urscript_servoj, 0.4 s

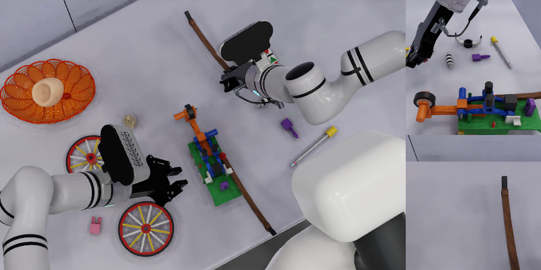R joints 56 100 -156 -82 -160 -60 273, 438 -107 49, 57 3 -82, 4 -100 -1, 8. L joints -33 -86 119 62 73 72 274, 297 99 98, -10 -70 -71, -99 13 1, 19. Camera 14 224 1205, 28 -17 -94, -53 -85 0
servoj([0.9704, 1.7436, -2.7289, -1.4293, -2.7871, -1.0506, 4.7646]) # right
rq_move(222) # right
servoj([-0.5687, -1.5032, 2.0782, 1.0896, 1.2755, 1.2544, 4.7832]) # left
rq_move(179) # left

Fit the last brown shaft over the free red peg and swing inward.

servoj([1.1012, 1.5315, -2.5612, -1.8145, -2.4797, -1.3131, 4.5678]) # right
rq_move(255) # right
rq_move(181) # left
